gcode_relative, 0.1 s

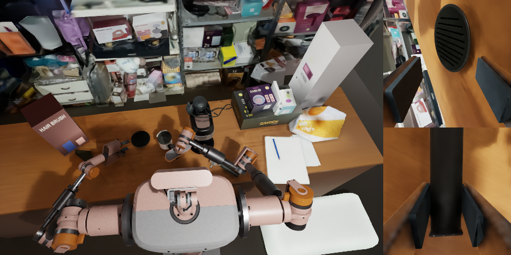R 407 54 85, 27 15 -95, 51 -86 0, 25. L 499 350 73, 65 -55 -52, -40 33 -85, 49. Camera -150 -23 1301, 52 -2 -85, -6 -100 -1

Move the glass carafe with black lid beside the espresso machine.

T1 G91 G1 X1.0 Y0.0 Z-5.2 A0.1 B-0.1 C-0.1 S0.0
T2 G91 G1 X0.0 Y0.0 Z0.0 A0.0 B0.0 C0.0 S47.4
